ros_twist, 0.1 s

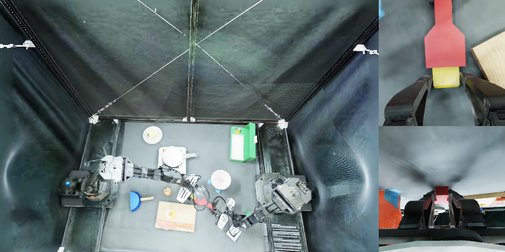R -80 -134 12, 37 64 -67, -86 51 1, 22. L -22 -37 10, -24 -40 -88, -86 51 1, 35. Camera -206 16 1263, 43 -2 -90, 2 -100 3

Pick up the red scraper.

right_twist: {linear: {x: 0.000, y: 0.000, z: 0.000}, angular: {x: 0.00, y: 0.00, z: 0.00}}
right_gripper: {position: 0.000}
left_twist: {linear: {x: 0.057, y: 0.078, z: 0.005}, angular: {x: 0.00, y: 0.00, z: 0.00}}
left_gripper: {position: 0.000}
